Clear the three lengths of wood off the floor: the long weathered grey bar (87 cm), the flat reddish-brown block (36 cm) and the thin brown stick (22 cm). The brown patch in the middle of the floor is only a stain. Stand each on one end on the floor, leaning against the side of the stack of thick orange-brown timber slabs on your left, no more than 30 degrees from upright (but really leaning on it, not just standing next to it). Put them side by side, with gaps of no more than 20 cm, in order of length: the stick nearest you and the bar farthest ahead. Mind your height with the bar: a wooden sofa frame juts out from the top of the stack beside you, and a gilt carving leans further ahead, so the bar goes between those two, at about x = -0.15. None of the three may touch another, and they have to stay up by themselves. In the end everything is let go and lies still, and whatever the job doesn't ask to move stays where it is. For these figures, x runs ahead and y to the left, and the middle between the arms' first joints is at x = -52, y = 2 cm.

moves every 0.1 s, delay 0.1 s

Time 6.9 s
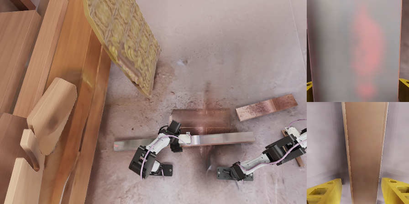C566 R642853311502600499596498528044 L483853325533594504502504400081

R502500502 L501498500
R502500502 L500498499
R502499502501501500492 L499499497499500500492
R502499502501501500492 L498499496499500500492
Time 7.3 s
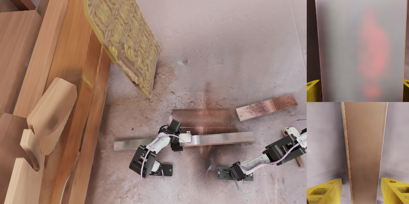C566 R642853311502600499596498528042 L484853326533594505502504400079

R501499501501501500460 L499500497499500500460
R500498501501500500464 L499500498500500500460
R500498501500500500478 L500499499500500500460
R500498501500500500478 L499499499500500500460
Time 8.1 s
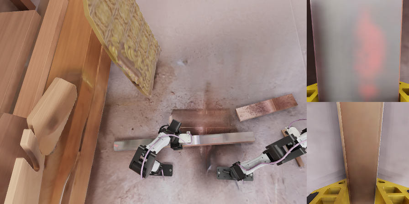C566 R642852312501600499596499527024 L483853325533594503502502400058

R501458501 L500455501
R499463500 L503458506503500498490
R497472499 L506468509505500497490
R496481498 L509479510505500495490
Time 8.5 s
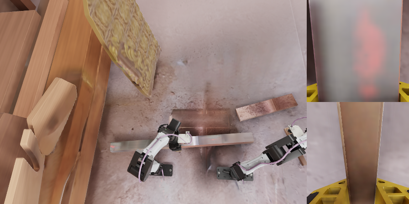C566 R643846312500600499596500527024 L481845322528596499502498400058

R497485499 L510483511505500495490
R500486500501500497490 L511483513506501494490
R501486500501500497490 L512483515507501493490
R502487501501500497490 L513484515507501493490
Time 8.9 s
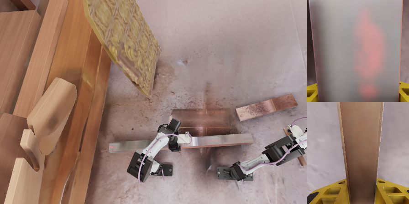C566 R642844312500600499596501527024 L480845322528596498502497400058

R501491501 L511487512506500494490
R501496501 L508492508504500496490
L505497503501500497490
L503499501
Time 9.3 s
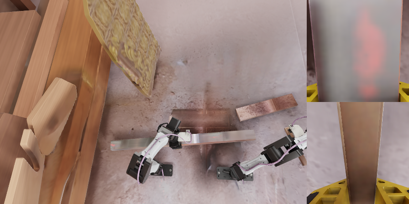C566 R642842312501600500596499527024 L482842325531595503502503400058

L503500500
L502500500
hold
hold
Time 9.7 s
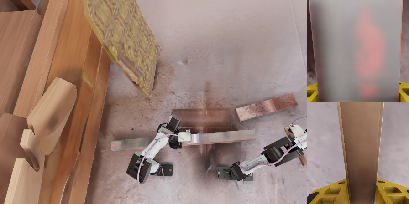C566 R642842312501600500596499527024 L483842324532595503502502400058

hold
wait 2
R492498502500499499490 L498487506500497497490
R483494504 L496473512501493494490
R475492504499498499490 L495460516501490491490
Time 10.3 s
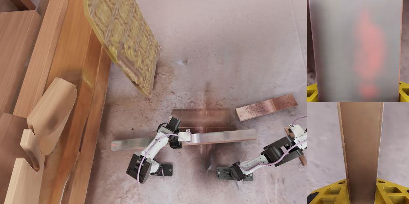C566 R642841312502600500596498526024 L483840325533594503503502400058

R479495504 L496467512502492492490
R478498504499497501490 L494468512500492492490
R476500502498498502490 L491471511498491493490
R469499502497498502490 L487468514497490492490
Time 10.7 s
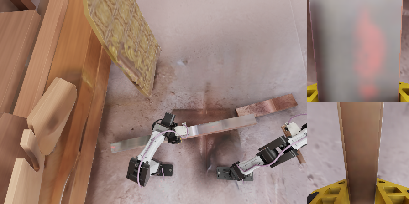C566 R636838314503600501596497529024 L481829332541591510514505401058

R476498502498498501490 L491475512499492494490
R476498501498498501490 L491474514500492494490
R475499500498498502490 L491473514499492493490
R469499501497498502490 L488468518499491491490
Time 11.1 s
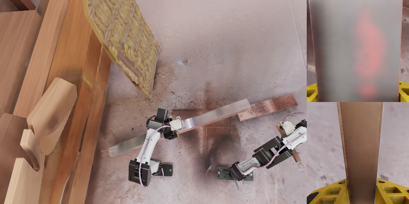C566 R630835315504600501595495531024 L477821338543589516525505403058

R475500500497498502490 L491475516500493492490
R475500499497498502490 L491475517501493492490
R474500498497498502490 L491475515500493492490
R468500499497498502490 L488469518500492491490
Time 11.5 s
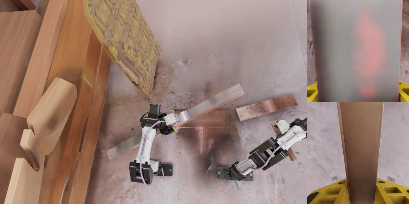C566 R623833317505600501594495533024 L472812344546586522536505407058

R475501499497498502490 L492475516501494492490
R475501499497499502490 L491472517503493491490
R474502499497499502490 L491471515502493490490
R468502499496498502490 L488465518503492488490
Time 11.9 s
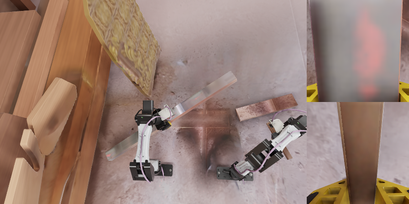C566 R616831319505600501593495535024 L467805350548583529545505411058

R475501498497498502490 L492471515503494490490
R476501497497499502490 L492470515505494489490
R475503497497499502490 L492468513504494488490
R468503498496498503490 L489462515505493487490
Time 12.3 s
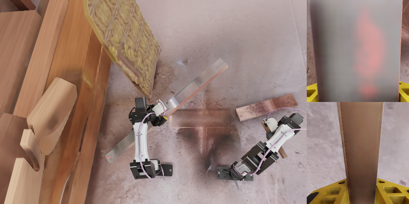C566 R609829320505600501593495538024 L462796355549579536554504416058

R475503497496498502490 L492468514505495489490
R476503497496499502490 L492466513507495489490
R474504497496499502490 L493464511506495487490
R469504498496498502490 L489459512507494486490
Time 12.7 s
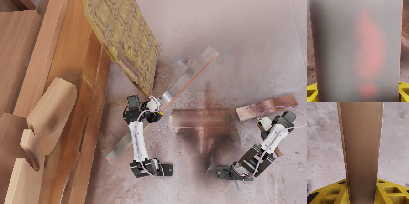C566 R602828321505600500591495540024 L456788359550575544562504422058

R476505496497499502490 L492465511507496488490
R477504496497499501490 L493463510509496487490
R475505497496499501490 L493462508509497486490
R469505499496497502490 L490455509511496485490
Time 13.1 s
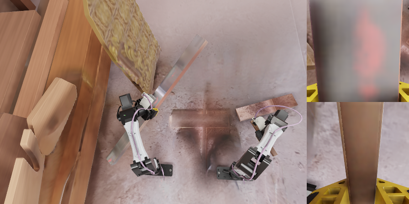C566 R596827322505600500591495542024 L451779362550570551569504427058

R477505497496499502490 L493462509510497487490
R478506495496500502490 L494460507512497487490
R476506496496500501490 L494458505512498486490
R470507497496498501490 L489452505514497485490
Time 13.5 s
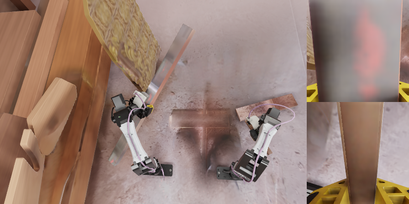C566 R588826324505600500589496545024 L445769363550562560575503434058

R478506496497499501490 L492458506513498487490
R479507496496500501490 L493458505514499487490
R477507497496500501490 L493456503515499487490
R470508498496498501490 L489450503517498486490
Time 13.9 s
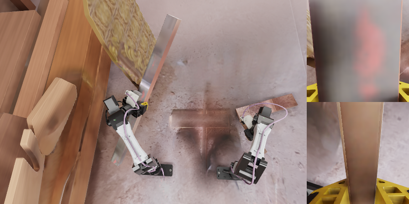C566 R581826325505600500588496548024 L440760364549553569581502441058

R469508498496498500490 L485444501520497486490
R469508497497499500490 L485443500521497486490
R471508498496499500490 L487445501521498487490
R471509497496500500490 L485444500523497489490
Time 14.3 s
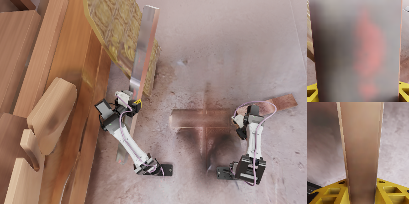C566 R572826326505600500585496552024 L433750363546542579587499450058

R469509499496500500490 L484441497525496491490
R473510498496500500490 L488444495524498494490
R470511498496500500490 L488444493526496496490
R467513499496500500490 L486445494526494498490
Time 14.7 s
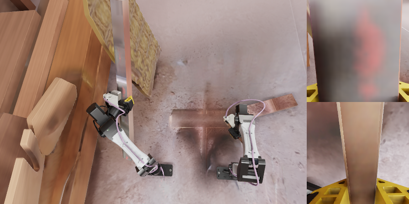C566 R562826328505600500583496555024 L424738363538524589593493463058

R461514500496498500490 L480450497526489500490
R459516501496499500490 L474451500524484503490
R459517502497500500490 L472458505522481506490
R459516504498500500490 L469463508520476508490
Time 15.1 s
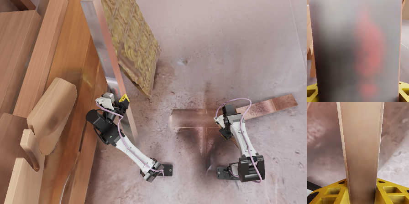C566 R550827328506600499580496560024 L420732363530510595595489471058

R459515505498500500490 L466469511519471510490
R458514507499500500490 L464472512517467511490
R457513509500500500490 L464473513516465512490
R456512509501500501490 L463472512516463513490
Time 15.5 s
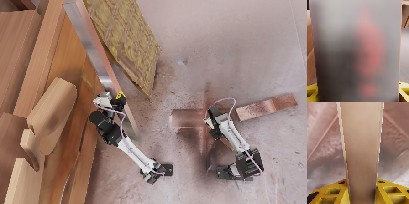C566 R537831328507600497577497563024 L413732367511506599599489489058

R456513508501500501490 L462470510516461514490
R456513507500500501490 L461465507517460516490
R455514507500499500490 L461459504518460517490
R455514506500499500490 L461454503519460519490
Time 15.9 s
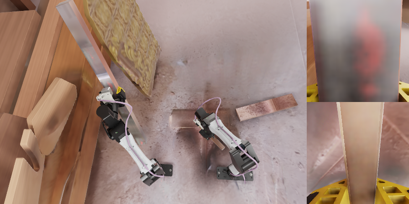C566 R522833330506600498575497566024 L407740375484514598598491518058

R456514505501499501490 L460451503519459519490
R456515503501499501490 L458450504520459519490
R456515503501499501490 L456449503521459518490
R455516502501499501490 L456445500522458517490
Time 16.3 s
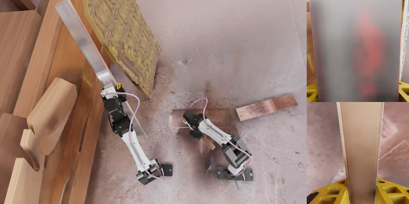C566 R510835331506600499573496569024 L403744380463517591593500538058

R455516502500498501490 L457440496524457517490
R470514501 L465432489527465516490
R483511502 L472423482529474516490
R495509501 L478415477532480515490
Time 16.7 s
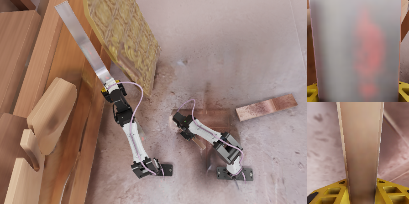C566 R498838331505600500571497571024 L397752386442522579582512556058

R498508501 L483412476533483515490
R498509501 L486413478533486514490
R498509501 L487416478532487513490
R498508501 L489420479530488512490
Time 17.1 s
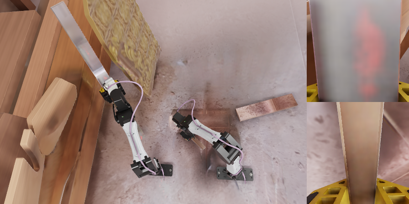C566 R497838331505600499571497570024 L394749385437517575577513562058

R498506501 L492425481529490511490
R485506500501499500490 L489434487527484511490
R472509499501497501490 L484445494523478510490
R462513498502496501490 L481457501520474509490
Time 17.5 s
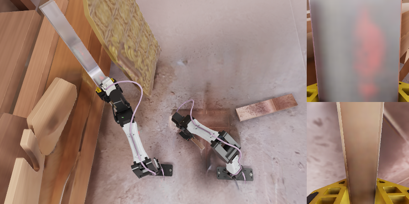C566 R494841331505600499570497571024 L391738382427505568568511572058

R463515498502496501490 L477472510516473507490
R467516499502497501490 L474488515511472505490
R480516501 L472501516507471503490
R490517502 L473507515504471503490
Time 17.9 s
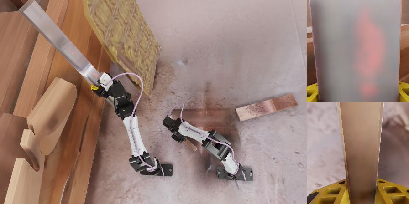C566 R483846330504600500567497574024 L386729383413494549548507587058

R498516502 L473508513503472502490
R501515501 L475507511503475502490
R504514498 L481505508504482502490
R506512497 L484507506504487501490
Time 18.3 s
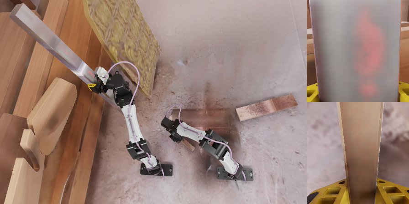C566 R481849331502600502567497574024 L377730386402491520519508598058

R506510497 L486509507503490501490
R506509497 L486512511502493500490
R506509497 L485516514500495500490
R506509497 L485521517497497500490
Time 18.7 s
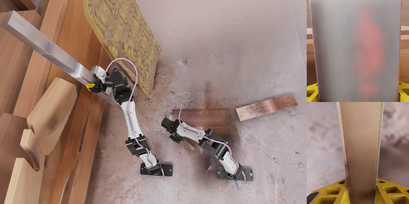C566 R480850331502600502567497574024 L375728384401490509508502600058

R507510496 L485524520495498499490
R507509496 L485525523493498499490
R507509496 L487525524493500499490
R507508496 L489524524492502500490
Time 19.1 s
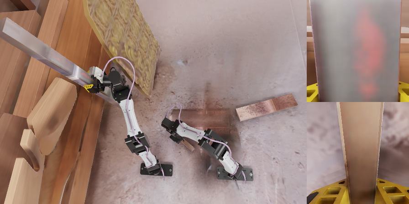C566 R480851331502600502567497574024 L372728383400490500500498600058

R507507496 L491523523492504500490
R507507496 L492522523492505500490
R507506496 L493522524493505500490
R506505497 L493522524493505500490
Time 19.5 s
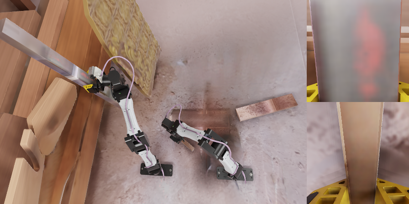C566 R481852331502600502567497574024 L371728382400490498499499600058

R504503498 L493522524493505500490
R502501499 L494521523493505500490
L496518519493505500490
L498512514494505500490
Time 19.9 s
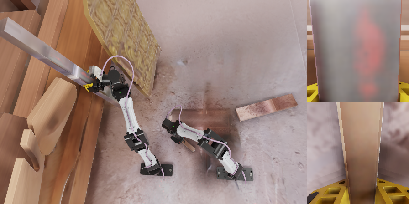C566 R482853330503600501567497574024 L370732386400490500500502600058

L500506508496504500490
L501502502
hold
L500500497
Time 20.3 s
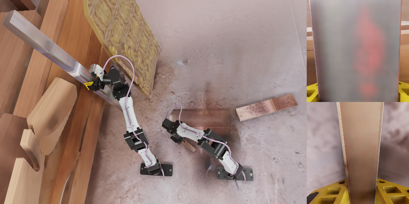C566 R482853330503600501567497574024 L370734389401490505504507600058

L500499496
L501497495
L501497496
L501497496
L501497496
L501497496
L501497496
R501500500500500500530 L494505495503499499490
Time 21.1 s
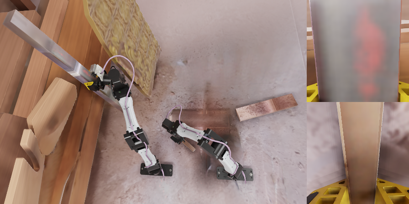C566 R482853330504600501567497574024 L370735389401491505504507600058

R501500500500500500530 L487513494503500499490
R501500500500500500525 L482521494503501499490
L481521494503502499490
L487510495504503500490
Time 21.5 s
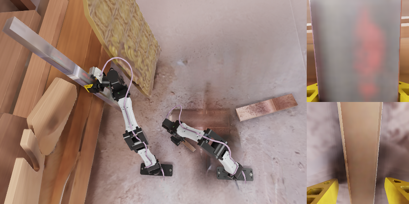C566 R482853330504600501567497574052 L364744388400494503502509600058

L495499496506503502490
L500494496508503502490
L501493495508502503490
L500492492508501503490
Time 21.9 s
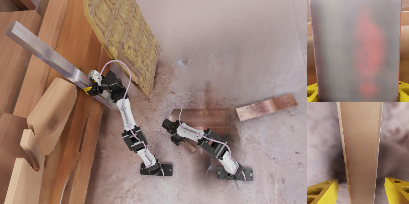C566 R482853330504600501567497574052 L362749389400495505505510599058

L500491491507500503490
L500493492507500502490
L501496494506500502490
L501499495505500502490
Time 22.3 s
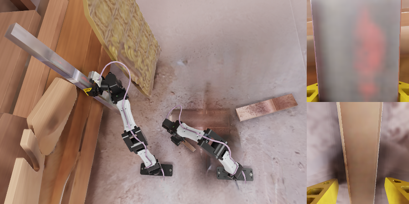C566 R482853330504600501567497574052 L362749388400494506505509600058

L501500496505500502490
L501500498504500501490
L501500499504500501490
L501500499504501501490
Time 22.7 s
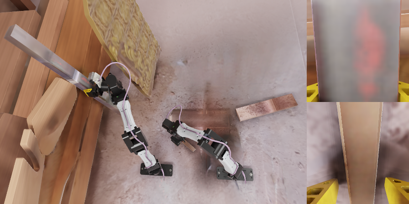C566 R482853330504600501567497574052 L362749387400493505505508600058

L501500499504501501490
L500500499504501501533
L500500500503500501533
L500502501502500500527
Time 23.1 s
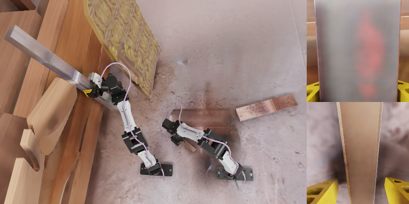C566 R482853330504600501567497574052 L363743385401489506507496600089

L496521507491499496500
L493538515484498493500
L493540515482498493500
L493538514483498493500
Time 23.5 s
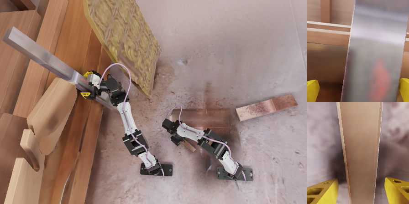C566 R482853330504600501567497574052 L363741385401487506507490599090

L495531510485498494500
L497521505488498496500
L499512501492499497500
L500507500495499498500
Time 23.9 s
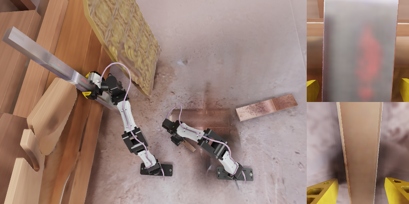C566 R482853330504600501567497574052 L362747387401491506506500600090

L500505500496500499500
L500502500
hold
hold
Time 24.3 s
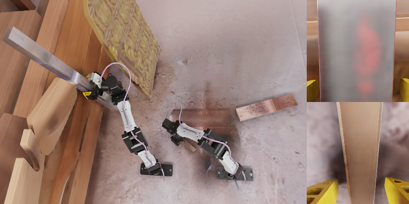C566 R482853330504600501567497574052 L362749387400492505505503600090

hold
hold
hold
L500498500
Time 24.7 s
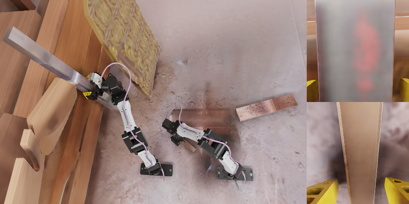C566 R482853330504600501567497574052 L362749387400493505505504600090

L500498500
R499491500502500503500 L509497499501502500500
R499482500503500505500 L517497499501504500500
R500471502504503506500 L531494497501507500500
R499465504505506507500 L542486494503510501500
R510472508503513505500 L548487491504512496500
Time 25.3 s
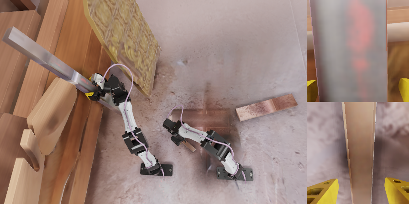C566 R482847330498600505568497573052 L368753387401494510510508599090

R522481511500520501500 L547493489504513492500
R535490516498523499540 L540509488503512487500
R541494518497524498540 L534526488501511484500
R537495515497520498522 L527533491499509485500
